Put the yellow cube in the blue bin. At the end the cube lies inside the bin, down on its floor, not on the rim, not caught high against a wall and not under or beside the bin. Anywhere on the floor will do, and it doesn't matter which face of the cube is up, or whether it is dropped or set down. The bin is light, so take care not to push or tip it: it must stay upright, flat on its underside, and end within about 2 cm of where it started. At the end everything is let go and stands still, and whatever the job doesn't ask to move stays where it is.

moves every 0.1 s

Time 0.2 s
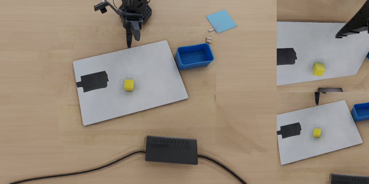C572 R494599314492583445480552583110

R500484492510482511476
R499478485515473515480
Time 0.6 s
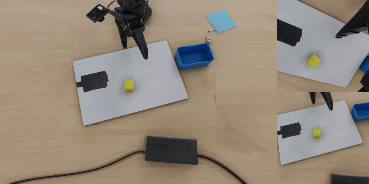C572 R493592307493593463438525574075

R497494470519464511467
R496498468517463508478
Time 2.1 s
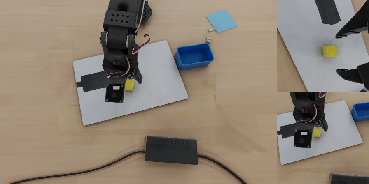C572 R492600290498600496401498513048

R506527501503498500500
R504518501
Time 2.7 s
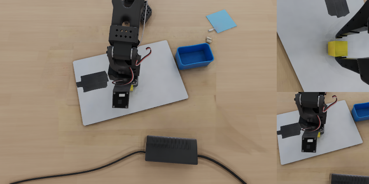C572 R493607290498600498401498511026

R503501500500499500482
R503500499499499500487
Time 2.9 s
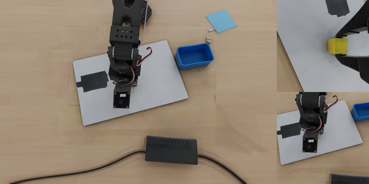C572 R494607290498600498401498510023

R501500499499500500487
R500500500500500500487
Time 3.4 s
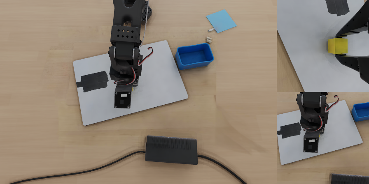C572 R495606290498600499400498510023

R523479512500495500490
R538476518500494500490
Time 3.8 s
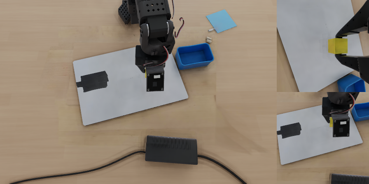C572 R512597298499600497400499501023

R552493528501490500490
R552495527501489500490
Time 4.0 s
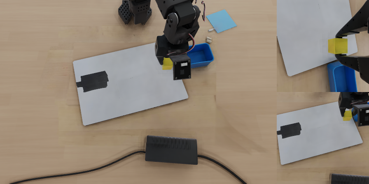C572 R523596303499600498400499494023

R550498526501490500490
R548499525500491500490
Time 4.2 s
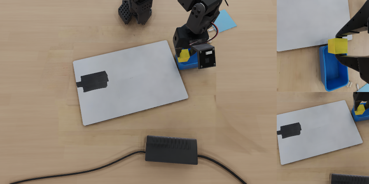C572 R534596309500600498401500488023

R534501518501494500490
R522501511500496500490
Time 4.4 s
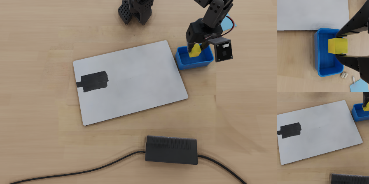C572 R540596312500600498401500484023

R510500504
R502499501
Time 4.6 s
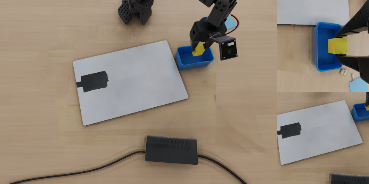C572 R542596313500600498402500483023

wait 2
R500504500
R499508500
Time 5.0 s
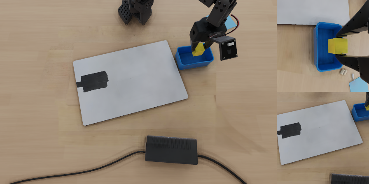C572 R542597313500600498402500483023

R499518501
R499526501
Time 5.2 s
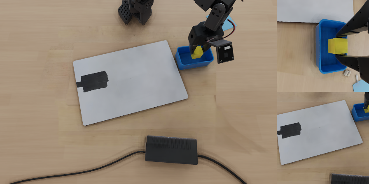C572 R542601312501600497401501483023

R499521502
R499513501
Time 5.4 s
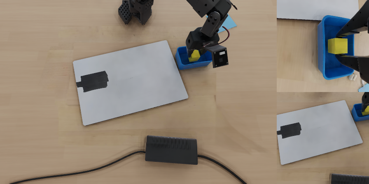C572 R542605312500600498401500483023

R500507501500500500514
R500504501501500501514
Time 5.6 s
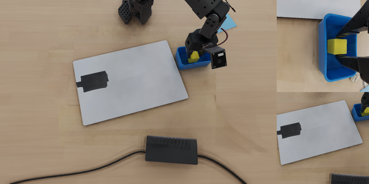C572 R542606313500600498401500483029

R500493501500500500511
R500484501
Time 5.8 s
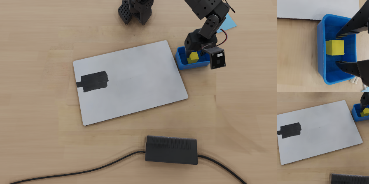C572 R541605313498600500401498483036

R496470504
R491459508
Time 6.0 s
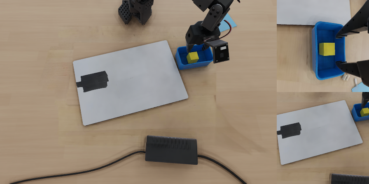C572 R540598315498600500401498483036

R489469509
R488484509
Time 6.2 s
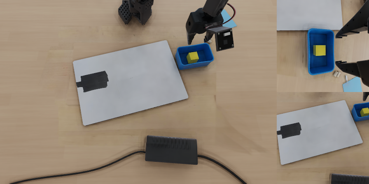C572 R538592316500600498401500483036

R491494506
R497498502
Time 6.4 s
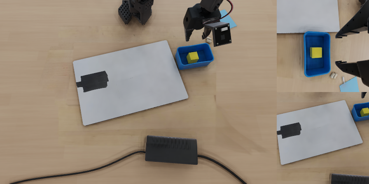C572 R537591317500600498401500483036

hold
hold
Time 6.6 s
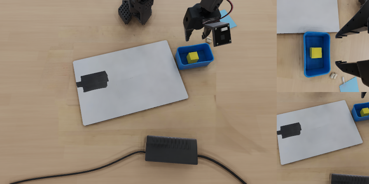C572 R537591317500600498401500483036

hold
hold
hold
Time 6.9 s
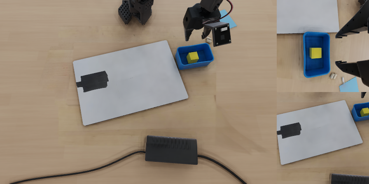C572 R537591317500600498401500483036

hold
hold
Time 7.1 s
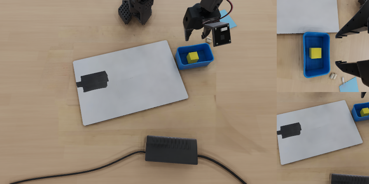C572 R537591317500600498401500483036

hold
hold
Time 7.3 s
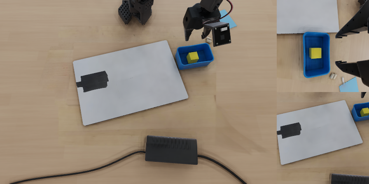C572 R537591317500600498401500483036

hold
hold
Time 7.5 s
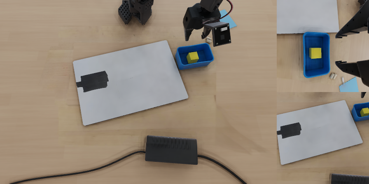C572 R537591317500600498401500483036

hold
hold
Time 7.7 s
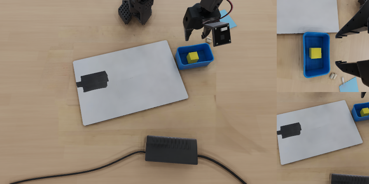C572 R537591317500600498401500483036

hold
hold
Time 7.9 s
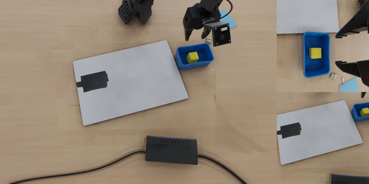C572 R537591317500600498401500483036

done
